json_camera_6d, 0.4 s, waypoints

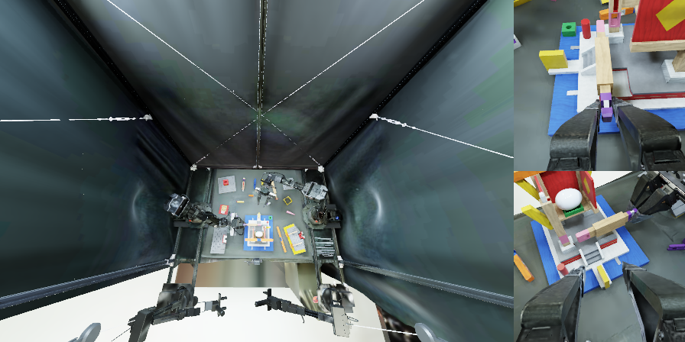R 33 245 1048, -32 94 7, -92 -33 22, 34. L -88 400 1083, 86 23 45, -1 90 -43, 9. Camera 1234, 1 -43 -90
{"right": {"position": [0.033, 0.245, 1.048], "rotation": [-0.232, -0.005, -0.973, -0.918, -0.328, 0.221], "gripper": 0.034}, "left": {"position": [-0.088, 0.400, 1.083], "rotation": [0.506, -0.368, -0.780, -0.011, 0.902, -0.433], "gripper": 0.009}}

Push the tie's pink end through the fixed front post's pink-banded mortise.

{"right": {"position": [0.030, 0.249, 1.043], "rotation": [-0.142, 0.033, -0.989, -0.953, -0.275, 0.127], "gripper": 0.035}, "left": {"position": [-0.088, 0.400, 1.083], "rotation": [0.506, -0.367, -0.780, -0.011, 0.902, -0.432], "gripper": 0.000}}
